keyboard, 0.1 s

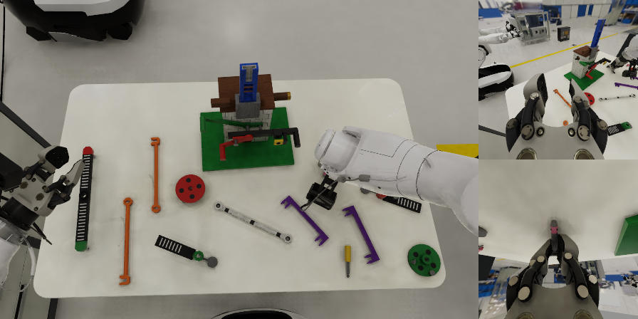R 249 881 370, 17 94 30, -88 0 48, 9. L -319 616 265, 54 3 84, 84 0 -55, 41. Camera 897, 0 92 39, 100 0 0

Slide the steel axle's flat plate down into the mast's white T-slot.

R> r1 x9 L> x1
